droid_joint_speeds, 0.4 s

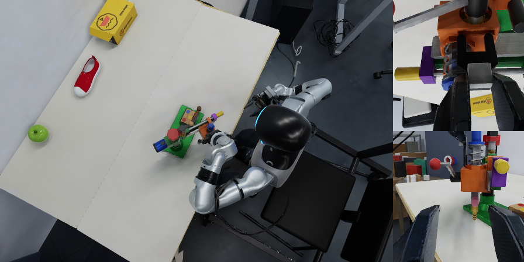R joints 26 -61 25 -12 56 -58 54, 125 -123 134, 42 88 21, 90 -43 -2, 35. L joints -98 72 -55 -42 12 -39 -72, 214 51 197, 44 -28 -85, 57 82 3, 15. Camera 156 274 1159, 11 -21 -97, -88 -47 0

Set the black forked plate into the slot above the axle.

[0.00, 0.00, 0.00, 0.00, 0.00, 0.00, 0.00, 0.54, 0.02, -0.05, -0.03, -0.02, 0.05, 0.04, -0.02, 1.00]
